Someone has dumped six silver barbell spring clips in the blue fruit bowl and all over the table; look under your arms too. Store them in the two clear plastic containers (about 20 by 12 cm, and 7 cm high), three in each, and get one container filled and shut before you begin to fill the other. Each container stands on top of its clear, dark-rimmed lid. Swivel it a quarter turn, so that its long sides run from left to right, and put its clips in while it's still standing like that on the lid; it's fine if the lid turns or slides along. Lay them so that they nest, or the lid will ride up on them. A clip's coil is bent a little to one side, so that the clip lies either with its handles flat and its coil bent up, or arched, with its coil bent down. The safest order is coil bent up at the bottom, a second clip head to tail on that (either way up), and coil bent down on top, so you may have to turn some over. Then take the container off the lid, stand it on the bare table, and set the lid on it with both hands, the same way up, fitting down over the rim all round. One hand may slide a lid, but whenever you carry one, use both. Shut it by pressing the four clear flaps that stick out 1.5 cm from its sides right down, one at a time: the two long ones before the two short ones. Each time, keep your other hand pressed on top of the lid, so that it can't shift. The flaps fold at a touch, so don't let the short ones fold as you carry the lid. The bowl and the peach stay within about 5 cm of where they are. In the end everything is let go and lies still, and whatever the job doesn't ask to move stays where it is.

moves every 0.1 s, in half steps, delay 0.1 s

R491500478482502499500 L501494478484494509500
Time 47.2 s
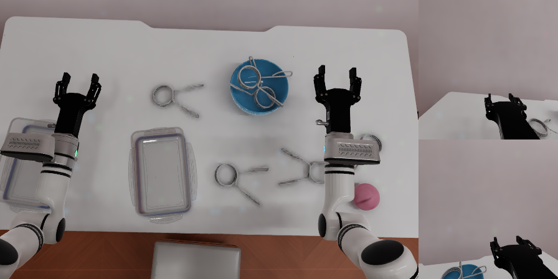C575 R572668330507494600600503493062e564623230 L429680332513508599598486489063e420623234

R482500457462502498500 L504488456467490516500
R489480445452504500500e668378550 L503470442453486518500e354378583
R491470435444506497500e644372543 L503458432445484521500e374372576
R483470429440502499500e614372538 L510454422437488521500e396368571
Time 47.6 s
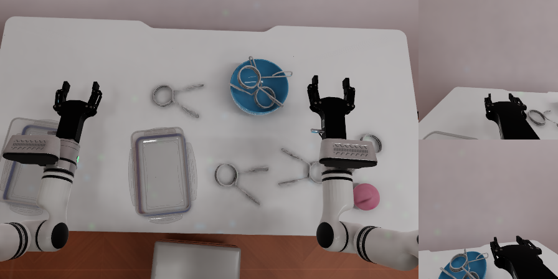C575 R568671324509513599600500491062e580612235 L428682327505523597600494496063e407614242

R479474429440500501500e586378536 L514452415433490519500e423370566
R483478435444500501495e558388535 L512454412431494515495e445370563
R490484449452502500495 L512460416435498511495e467378558
R494492456456502500494 L503464432446498505493
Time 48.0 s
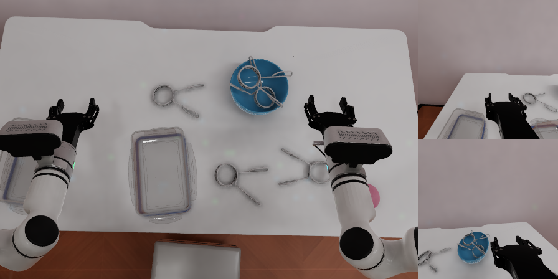C575 R564668311510550586600496491060e594591242 L429677313494559580600505503060e395594252

R488492455456500502500 L495474446454498504495
R490492455456500502494 L492476450456500502492
R488490455458500502495 L490474449456500500494
R488490455458498504492 L486472451456498498491
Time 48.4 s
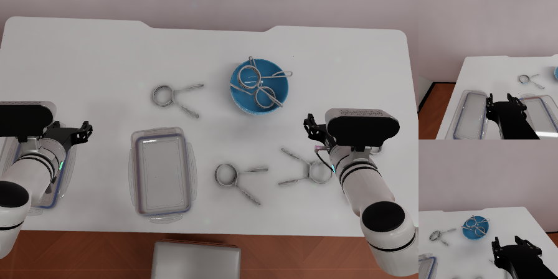C575 R561668300509575565600495492053e595573248 L428673299492584554600509501051e393572259

R488490455458498504494 L486472453456498496493
R490486457458500504491 L484472455458498494488
R488488457458500506493 L482472455458498492491
R488488457460502508489 L480472453458496490486
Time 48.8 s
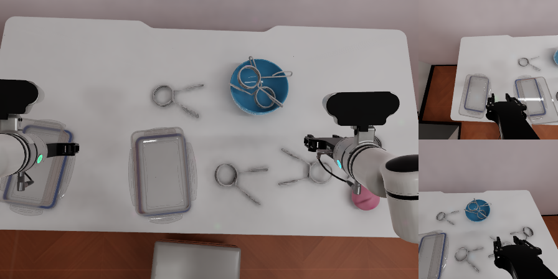C575 R559668289506593537600495497043e592555252 L425670286494597522600507497039e394551258

R486488457460502508492 L482470457459494488490
R484488455458502508487 L487482477476492493494
R484488453458504508491 L494494498494490498500
R489494471476506505495
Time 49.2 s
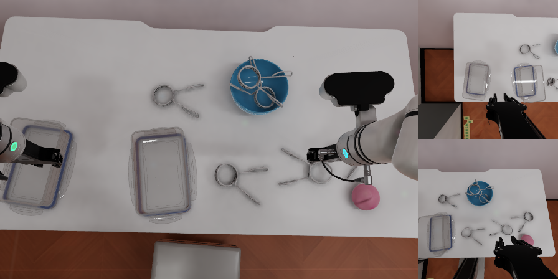C575 R557666279501600507600498501029e586544253 L422666279500600500600500498027e393544255

R495500488492506502500
hold
hold
hold
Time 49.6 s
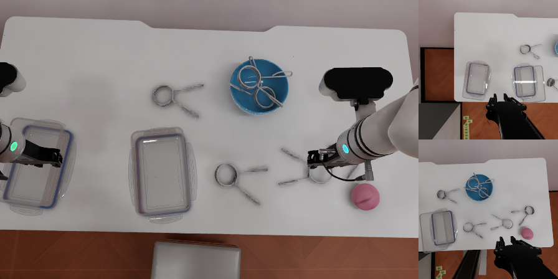C575 R556666276500600500600500498027e586545253 L422666279500600500600500498027e395544256

hold
L552516503
L604534503500496500500
L638542501500500498500
L636542501500500498500
L636542501500502500500
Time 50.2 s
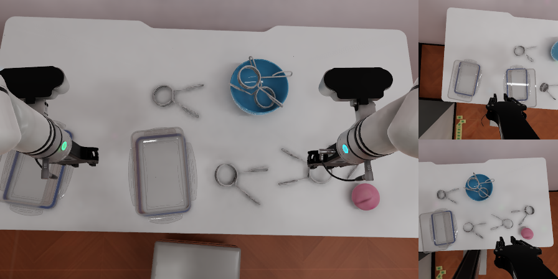C575 R556666276500600500600500498027e586545253 L441672280500600500600500505027e406551266

L636544499500500500500
L636544497498500500500
L634544497498500500500
L634544497500498500500
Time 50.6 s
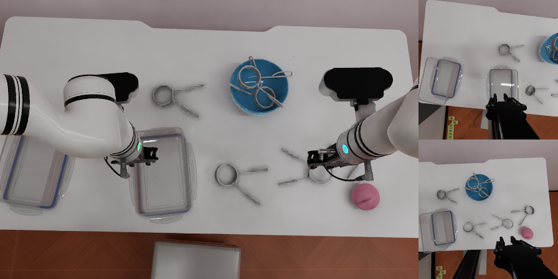C575 R556666276500600500600500498027e586545253 L467680282500600500600500508027e427562273

L632544494500496500500
L580528492
L529512489
hold
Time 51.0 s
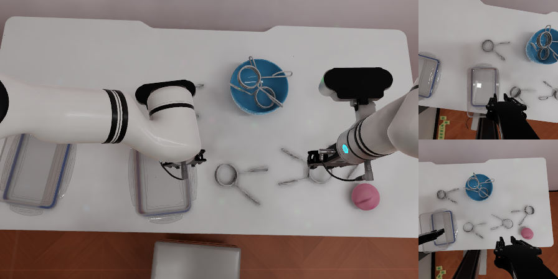C575 R556666276500600500600500498027e586545253 L487686281500600500599500511027e445571273

hold
hold
L500518500
L498534498
L500538494
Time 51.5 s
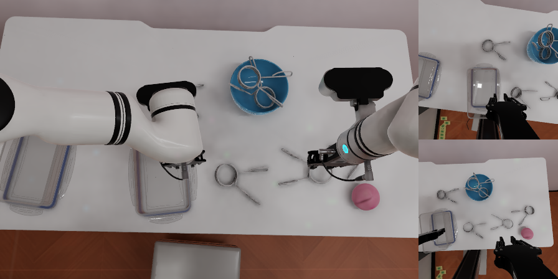C575 R556666276500600500600500498027e586545253 L487688281500600501599500510027e446573272

L502524494
L502518498
L500520498
L500520498
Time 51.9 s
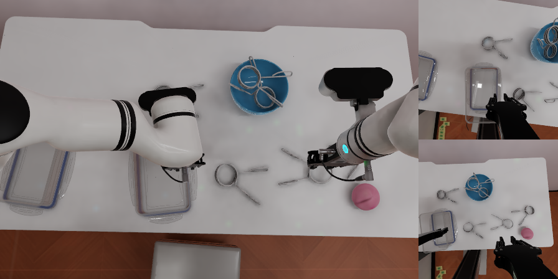C575 R556666276500600500600500498027e586545253 L487693281500600501599500510027e446577272

L502518496
L502516498
L502516498
L502516498
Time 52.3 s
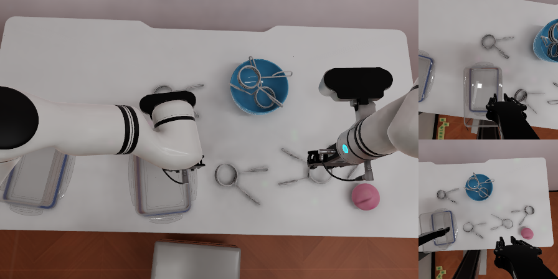C575 R556666276500600500600500498027e586545253 L487697281500600500599500510027e447579271

L502510498
L502504498498502500474
L502502500498502498474
L500502498500500498485
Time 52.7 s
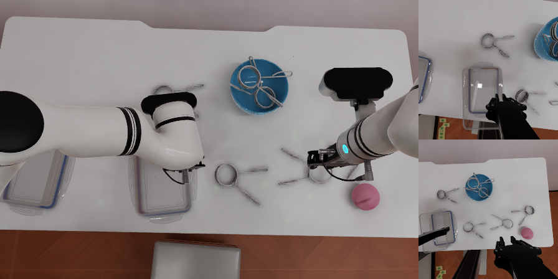C575 R556666276500600500600500498027e586545253 L487698281500600500600500509009e447581270

hold
hold
hold
hold
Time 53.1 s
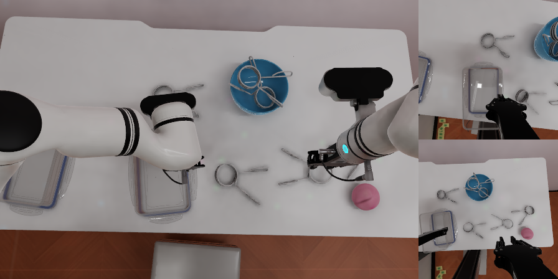C575 R556666276500600500600500498027e586545253 L487698281500600500600500509002e447581271

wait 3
L498500502500478500499
L496500508500456500499
L490500510500450500499
L485500511498450500499
L484500509498450500499
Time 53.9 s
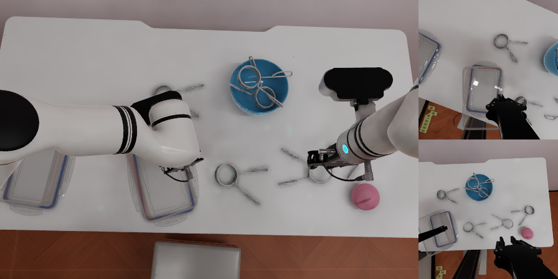C575 R556666276500600500600500498027e586545253 L486698282501600500593499538002e446581271

L482500509500448502499
L480500507500448502499
L476500507500450500499
L474500507500450500499
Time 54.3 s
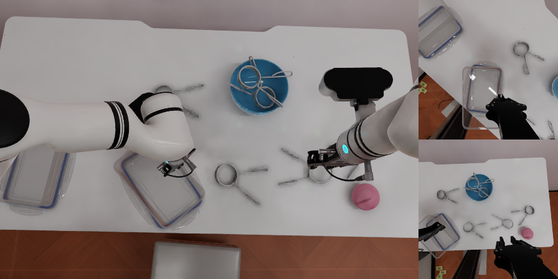C575 R556666276500600500600500498027e586545253 L483698283500600500572500570002e443581271

L474500505502450500499
L472500503502450502499
L470500501500450502499
L468500498500450500499
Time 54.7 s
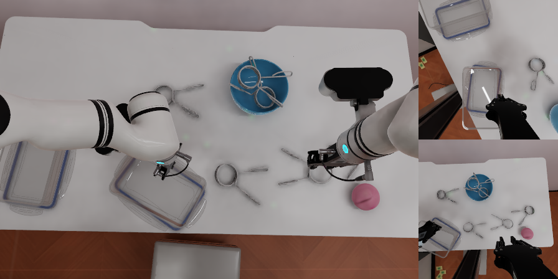C575 R556666276500600500600500498027e586545253 L478698283500600500541500591002e439581272

L466500496500450500499
L466500494502450500499
L466500494502450502499
L478498495500474502519
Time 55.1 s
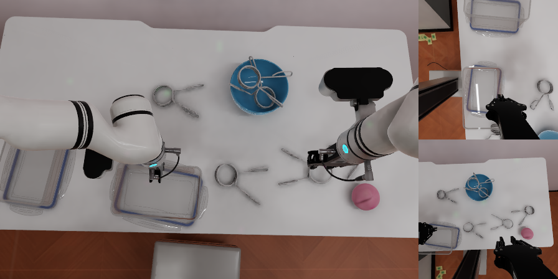C575 R556666276500600500600500498027e586545253 L472699281500600500504500600002e434580272

L490498502500494500519
L496500504500500500515
L498500504
L500498504
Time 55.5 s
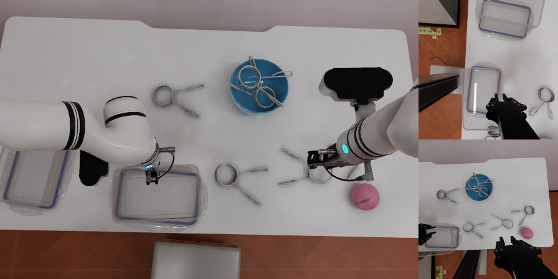C575 R556666276500600500600500498027e586545253 L470699281500600499497501600020e432579273

hold
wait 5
L500466502
L502432500
L530444497500510496500
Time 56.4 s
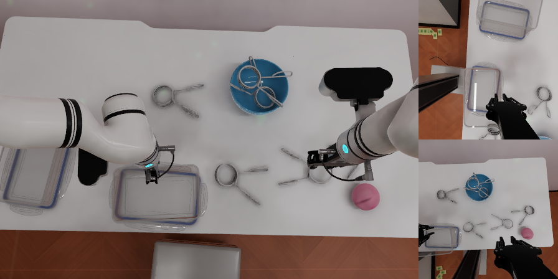C575 R556666276500600500600500498027e586545253 L470694281500600499497501600020e432577273

L557474491498520492500
L571488481497522488500
L573496480497522488500
L573502482498522490500
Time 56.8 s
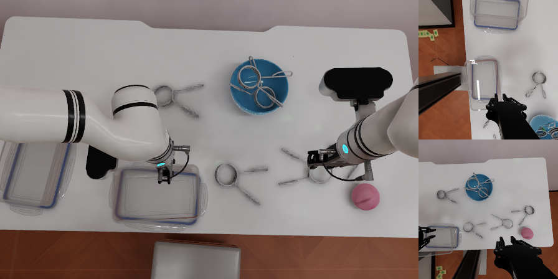C575 R556666276500600500600500498027e586545253 L481688279506600498510501600021e434574273

L575504480498522490500
L555502483498516492500
L553504483498516490506
L561506483498518490506
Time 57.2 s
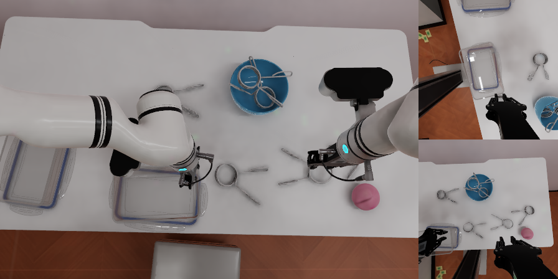C575 R556666276500600500600500498027e586545253 L493688276512599496523501597021e440577273

L565506483498518490500
L553506485498516492500
L533518488498508494500
L518526491
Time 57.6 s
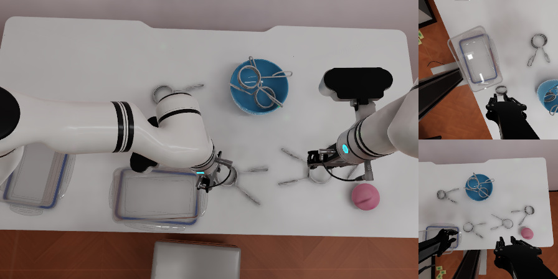C575 R556666276500600500600500498027e586545253 L504689274518598494534499594026e444581271

L510528492500502498500
L508522494
L506518494498504500500
L504518496
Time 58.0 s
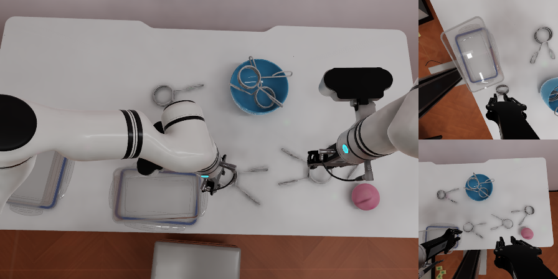C575 R556666276500600500600500498027e586545253 L506694273519598494536499593026e446584270

L504516494
L506516494500502498500
L506514496
L502510496
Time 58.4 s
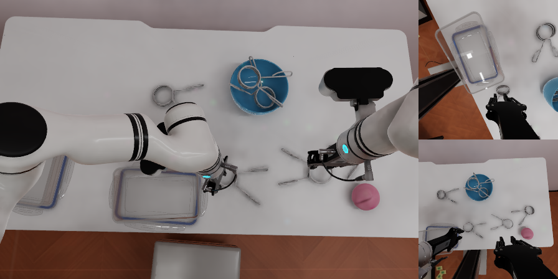C575 R556666276500600500600500498027e586545253 L507696273519598494537499593026e447587269

L500506496
L500504498
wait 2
L506524496
L508548494
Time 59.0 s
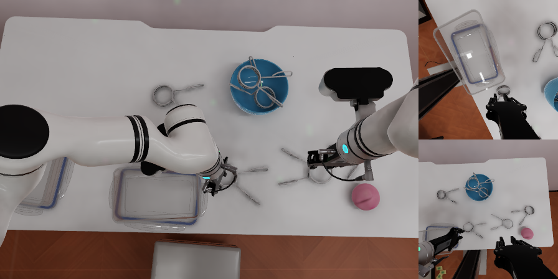C575 R556666276500600500600500498027e586545253 L508698273519598494537498593026e448588268

L510558490
L511558488
L510544490
L508530490
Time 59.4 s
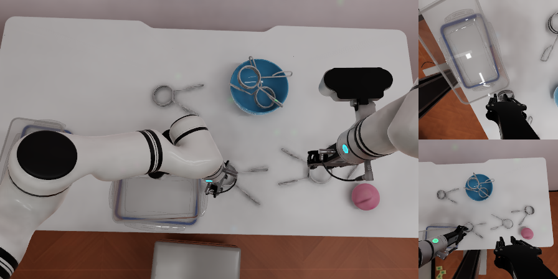C575 R556666276500600500600500498027e586545253 L509708273519598494538498593026e452595263

L506514494498498500475
L502506496498498500475
L500502498498500500486
L500500498500500500493
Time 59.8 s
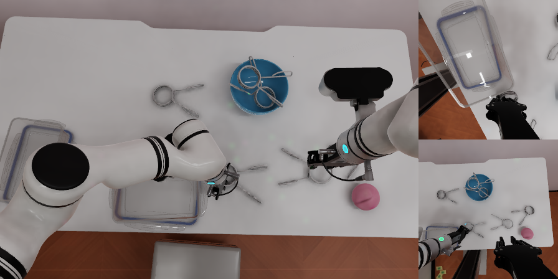C575 R556666276500600500600500498027e586545253 L510711272519598493537499593009e454598261

L500500498500500500493
L500500498500500500493
hold
hold
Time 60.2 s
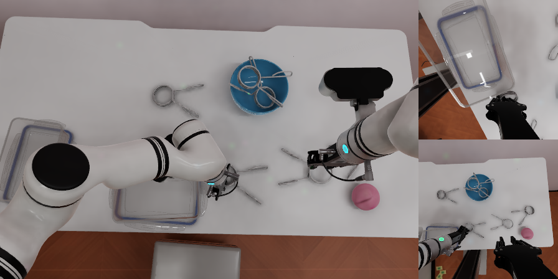C575 R556666276500600500600500498027e586545253 L510711272519598493537499593009e454598261

L498476502
L496450502
L494424506
L494410508
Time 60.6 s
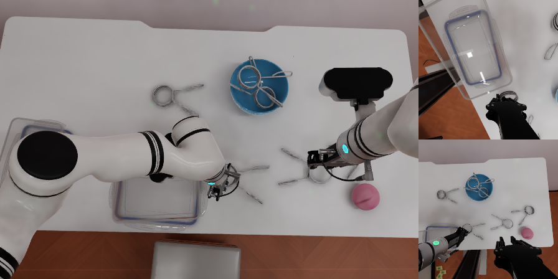C575 R556666276500600500600500498027e586545253 L510705271520598493536500593009e452594264

L498442510
L498480510
hold
hold
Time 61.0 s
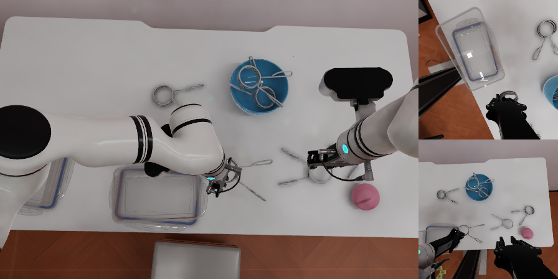C575 R556666276500600500600500498027e586546254 L509695272520598493537499593009e447586269

hold
R486518545508474504500 L460470490498496502493
R474538589515448511500 L423442484496492506493
R465548606519444511500 L389456487496490508493
R469552601518446509500 L379482486498488508493
R463550600520444507500 L371494480496486508493
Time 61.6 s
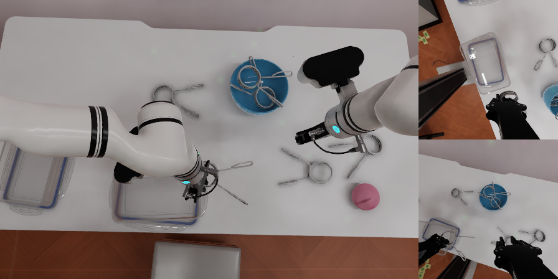C575 R551672295493599511594503534027e585555256 L494688268516598491531503595009e434580272

R465552598522448507500 L377492478496486506493
R463552598524446505500 L375494480496486506493
R465554598524448503500 L377494478496486508493
R476536551512472503500 L397510483496486506493
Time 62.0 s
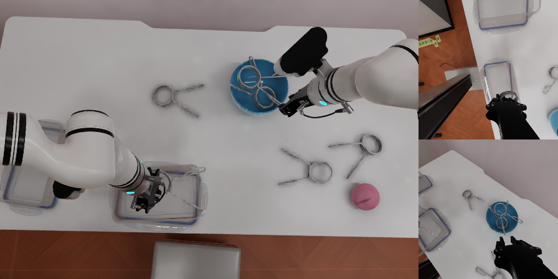C575 R545681317483596523571495570027e583570259 L469687263512599489523508597009e415576270

R488518505 L417528486496488504493
R496502496 L454548492498494502493
L486560495
L506564496
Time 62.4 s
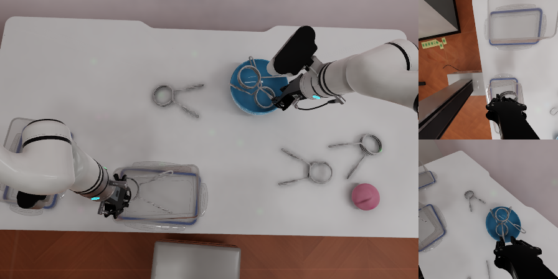C575 R543685321480595524566494575027e580577260 L454693262510599488517510598009e405578266

L506564494
L504548494
L504532494
L502516496500500500514
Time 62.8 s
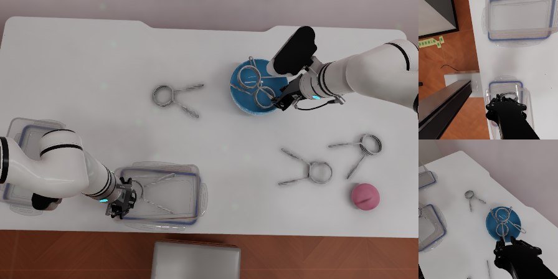C575 R542685321480595524566494575027e580577260 L455704261510599488517510598009e407586265

L502506498500500500510
L502500498500500500507
hold
hold
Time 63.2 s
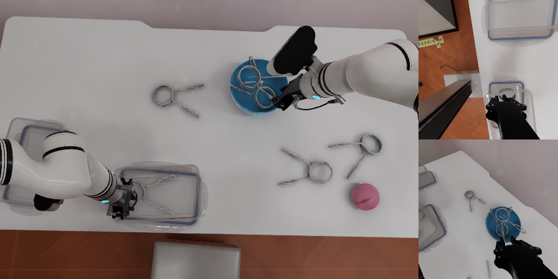C575 R542684321480595524566494575027e580577260 L455705261510599488517510598018e408587265

hold
hold
R496522506498500498500 L500470500
R491544512496498498500 L498438502
R482558507494498498500 L489404515502510498505
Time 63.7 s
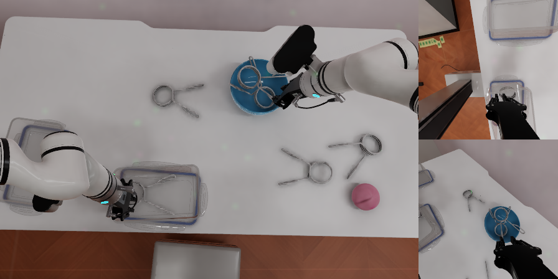C575 R543687323482595524566493575027e578579261 L455701260510599488517510598018e407584265

R480558503494500500500 L479388521504520500505
R482544501 L458414540510542500507
R484532499 L441446553514564499505
R490518498498500500473 L433472559514566499500
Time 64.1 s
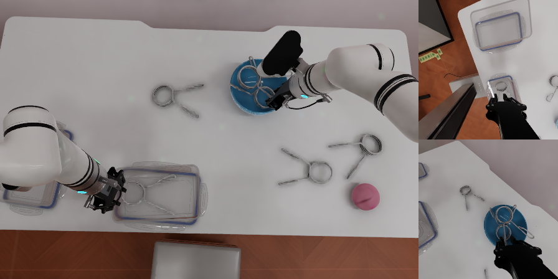C575 R541696324482596522565495576027e569588262 L451683265509599489542506591025e402570265

R492508496498500500473 L435482559512566501500
R496502498500500500485 L435488559510566500500
L435488557510566500500
R500476498 L433488555510564502500
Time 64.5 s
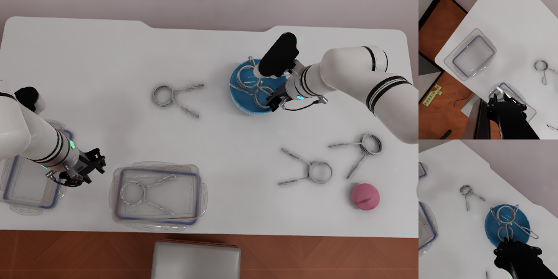C575 R540697324482596521565495576004e568589262 L438680277505600494583499556026e396565262

R506452496 L433488555510564504500
R510424502 L435488555508566504500
R512410505 L435488555506566504500
R510440506 L460494532504534502500
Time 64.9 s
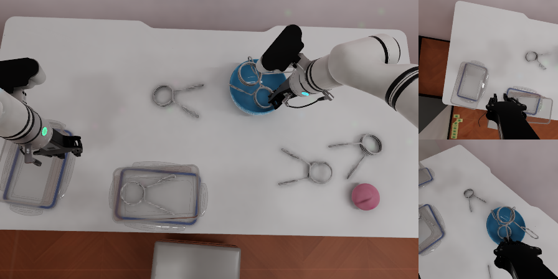C575 R540687322482596521566496575004e573582262 L426677288501600499600499506026e393563260

R508478506 L485498511
hold
hold
hold
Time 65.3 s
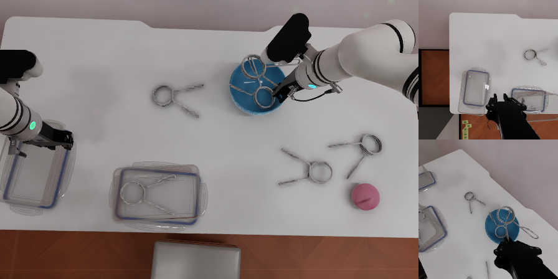C575 R541682323482596522565495576004e576577262 L422677290500600500600500498026e392563259

R475500481494526508496
R452498466487552513496
R438494461485554513496
R438492465487554513496
R438494465487554513496
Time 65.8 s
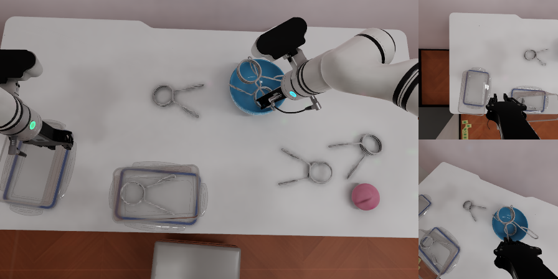C575 R531682316481596519588508546004e575575263 L422677290500600500600500498026e392563259

R440494463487554513496
R438494463485554513496
R436496461485554513496
R436498461485554511496
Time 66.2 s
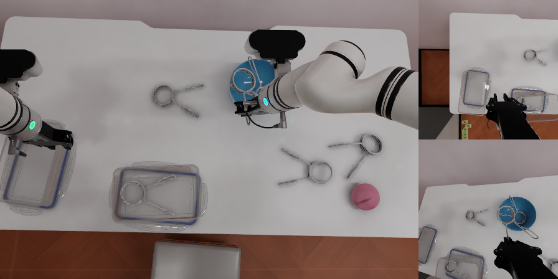C575 R520681308479596517598521502004e571572265 L422677290500600500600500498026e392563259

R434498457483554511496
R432496457483554511496
R436498457483554511496
R436498457484554509496
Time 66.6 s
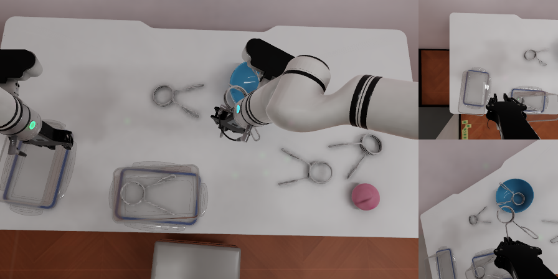C575 R507680300478596514586526457004e565571267 L422677290500600500600500498026e392563259

R438498457484554509496
R434498455484554509496
R434498455482554509496
R434498455482554509496e464518502
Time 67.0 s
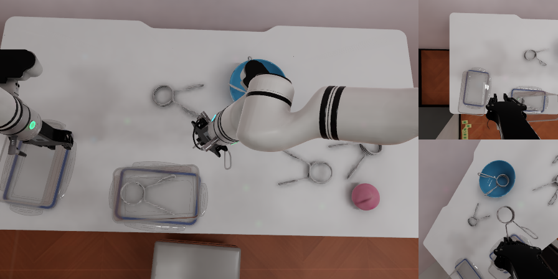C575 R495680292477596512557523421004e557571268 L422677290500600500600500498026e392563259

R436498455482556509496e464520500
R438500453482554509496
R436498453482554509496
R434498453480554507496
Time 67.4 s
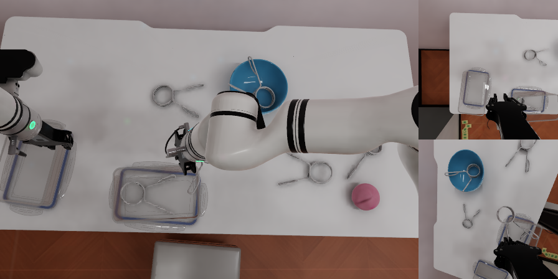C575 R483679284474596509516514402004e550574269 L422677290500600500600500498026e392563259

R434498453480554507496
R444516459482548505496
R454532466486538503496
R475550479492520502496
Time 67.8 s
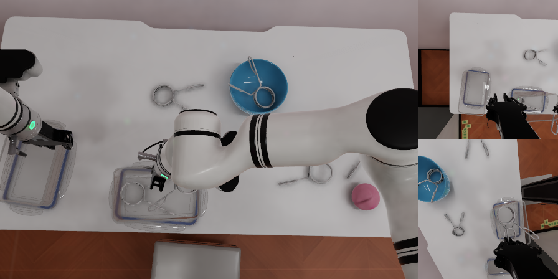C575 R471681276473596506477500403004e541578267 L422677290500600500600500498026e392563259

R489560487e489552485
R500566496
R496566492
R496550490
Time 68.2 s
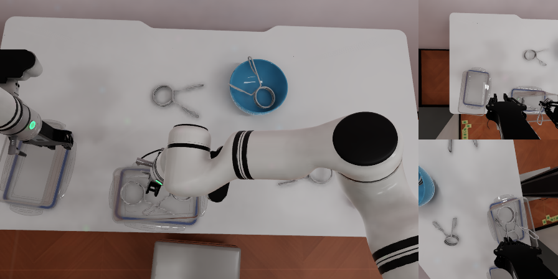C575 R469692275473596506472498404004e538586265 L422677290500600500600500498026e392563259

R496532492
R496514496500498502514
R498504496500500502513
R498500496500500500511
